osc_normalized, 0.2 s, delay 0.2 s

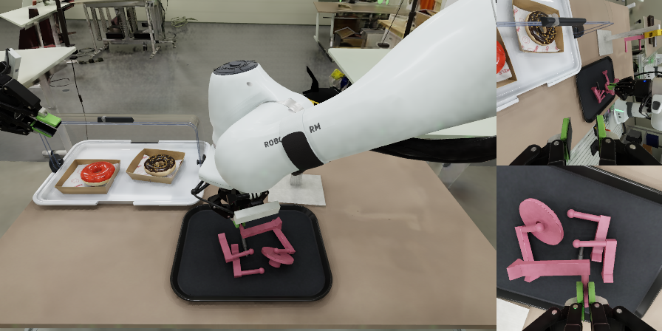R 376 21 85, 1 -1 -100, -34 94 -1, 8. L 492 431 255, 3 -81 -58, -13 -58 80, 34. Camera -56 14 581, 79 -2 -62, -1 -100 2

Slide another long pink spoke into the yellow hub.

[0.028, -0.145, 0.100, -0.010, -0.033, -0.452, 1.00, 0.000, 0.000, 0.000, 0.000, 0.000, 0.000, 0.23]
